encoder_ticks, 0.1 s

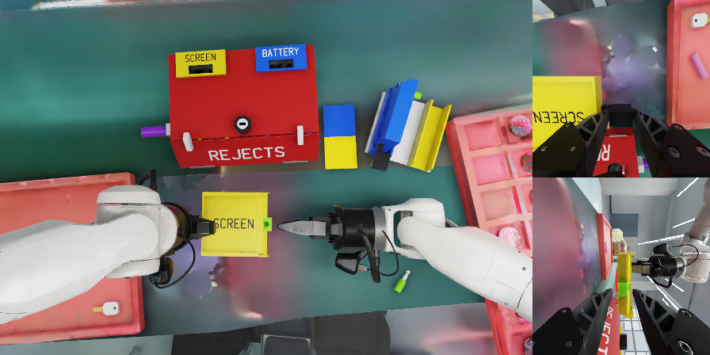R joints -44 -39 -10 -88 -62 -25 -50, 286 6 112, 1 100 0, 0 0 100, 32. L joints -35 -38 57 -128 16 -19 -52, 285 185 130, 0 0 -100, 0 100 0, 32. Camera 301 -1 868, 9 5 -99, 0 -100 -5
1549,1608,1938,1047,1343,1763,1481,32,1653,1615,2696,593,2227,1827,1455,32

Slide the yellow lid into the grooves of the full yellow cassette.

1567,1612,1930,1050,1332,1755,1477,32,1653,1615,2696,593,2227,1827,1455,17
